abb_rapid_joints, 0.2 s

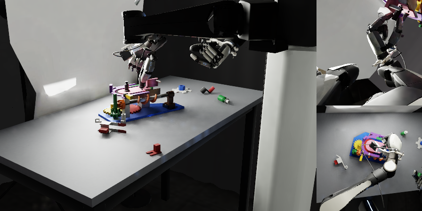R joints -56 -37 65 -73 73 -145, 381 -181 232, 75 66 7, -58 71 -40, 30, tips -12 -100 80, -12 -44 85, -23 -74 14, -41 -74 7, -58 -73 -5. L joints 10 -95 79 54 41 24, 507 -6 127, -7 7 -100, 88 -46 -9, 18, tips 14 -93 77, 14 -49 76, 18 -72 14, 35 -73 4, 53 -71 -3. Camera -527 1046 492, 64 -71 -31, -74 -67 0
T_ROB_R: MoveAbsJ [-56.1,-37.3,64.6,-73.5,72.9,-145.4], vmax, fine, tool0;
T_ROB_R: g_MoveTo 29.8;
T_ROB_R: Set_thumb [-12.0,-99.7,79.9];
T_ROB_R: Set_index [-12.0,-44.1,85.4];
T_ROB_R: Set_middle [-23.1,-74.3,14.4];
T_ROB_R: Set_ring [-40.8,-74.2,7.4];
T_ROB_R: Set_little [-58.0,-72.7,-4.9];
T_ROB_L: MoveAbsJ [10.2,-95.2,78.7,53.9,40.9,24.2], vmax, fine, tool0;
T_ROB_L: g_MoveTo 17.6;
T_ROB_L: Set_thumb [13.6,-92.9,76.7];
T_ROB_L: Set_index [13.5,-49.0,76.4];
T_ROB_L: Set_middle [18.3,-72.4,14.1];
T_ROB_L: Set_ring [35.2,-72.8,4.3];
T_ROB_L: Set_little [52.6,-71.4,-3.1];

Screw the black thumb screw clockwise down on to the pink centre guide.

T_ROB_R: g_MoveTo 35.9;
T_ROB_R: Set_thumb [-12.1,-98.9,79.8];
T_ROB_R: Set_index [-12.0,-44.5,85.2];
T_ROB_L: MoveAbsJ [10.5,-92.1,78.6,44.3,31.6,37.0], vmax, fine, tool0;
T_ROB_L: g_MoveTo 0.0;
T_ROB_L: Set_thumb [13.6,-93.0,76.7];
T_ROB_L: Set_ring [35.2,-72.8,4.2];
